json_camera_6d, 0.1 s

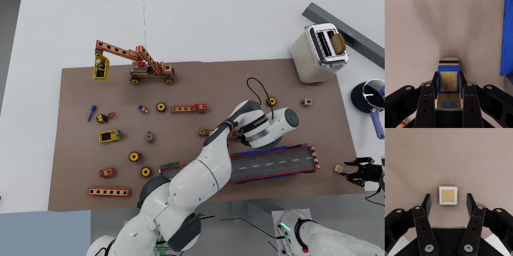R 749 202 871, -22 8 97, 55 -81 19, 58. L 242 34 910, -26 20 95, -9 97 -23, 31. Camera 934, 1 -23 -97
{"right": {"position": [0.749, 0.202, 0.871], "rotation": [-0.804, -0.579, -0.137, 0.552, -0.811, 0.193], "gripper": 0.058}, "left": {"position": [0.242, 0.034, 0.910], "rotation": [0.962, 0.143, 0.232, -0.089, 0.970, -0.228], "gripper": 0.031}}

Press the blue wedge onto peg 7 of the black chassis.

{"right": {"position": [0.749, 0.202, 0.871], "rotation": [-0.804, -0.578, -0.138, 0.551, -0.812, 0.192], "gripper": 0.058}, "left": {"position": [0.243, 0.039, 0.923], "rotation": [0.960, 0.146, 0.239, -0.088, 0.967, -0.237], "gripper": 0.000}}
